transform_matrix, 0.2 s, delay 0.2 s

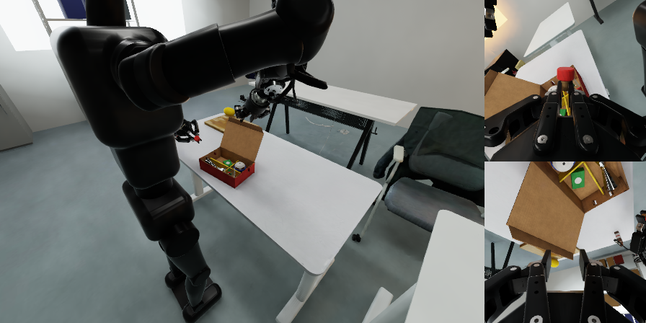R 381 -56 289, 25 64 -73, -88 46 11, 39. L 244 117 172, 17 -94 -30, -84 1 -54, 11. Camera -128 -590 602, 55 60 -58, 74 -67 1
right matrix: -0.409 -0.879 0.246 0.381 -0.611 0.463 0.642 -0.056 -0.678 0.112 -0.726 0.289; gripper: 0.039
left matrix: -0.507 -0.845 0.172 0.244 -0.343 0.014 -0.939 0.117 0.791 -0.535 -0.297 0.172; gripper: 0.011

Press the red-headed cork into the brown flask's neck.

right matrix: -0.441 -0.862 0.249 0.377 -0.591 0.488 0.642 -0.026 -0.675 0.136 -0.725 0.288; gripper: 0.040
left matrix: -0.315 -0.883 0.349 0.272 -0.299 -0.257 -0.919 0.090 0.901 -0.394 -0.183 0.195; gripper: 0.001
